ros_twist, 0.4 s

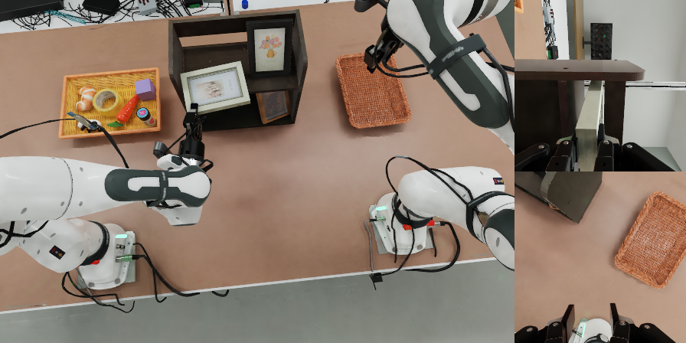R 308 -357 475, 0 0 -100, 51 -86 0, 43. L 335 136 299, 99 -12 0, 0 2 100, 21. Camera -145 -13 1113, 30 -2 -95, -11 -99 -1

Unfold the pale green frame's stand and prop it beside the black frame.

right_twist: {linear: {x: 0.000, y: 0.000, z: 0.000}, angular: {x: 0.00, y: 0.00, z: 0.00}}
right_gripper: {position: 0.043}
left_twist: {linear: {x: -0.059, y: -0.057, z: 0.074}, angular: {x: -0.26, y: 0.15, z: 0.19}}
left_gripper: {position: 0.000}
